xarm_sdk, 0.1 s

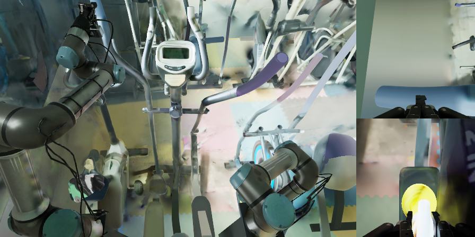R 254 -567 382, 1 -5 -100, -2 -100 5, 33. L 823 291 1557, 96 -22 15, 15 -3 -99, 1. Camera -132 -24 2043, 56 -2 -83, -6 -100 -1
right.set_servo_cartesian([253.5, -566.6, 382.4, 177.4, -0.5, -1.3])
right.set_gripper_position(316)
left.set_servo_cartesian([822.8, 291.3, 1556.9, -81.2, 0.0, -102.8])
left.set_gripper_position(6)

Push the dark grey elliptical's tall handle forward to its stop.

right.set_servo_cartesian([253.5, -565.5, 385.2, 177.7, -0.3, -1.3])
right.set_gripper_position(0)
left.set_servo_cartesian([822.8, 291.3, 1556.7, -81.1, 0.0, -102.8])
left.set_gripper_position(4)
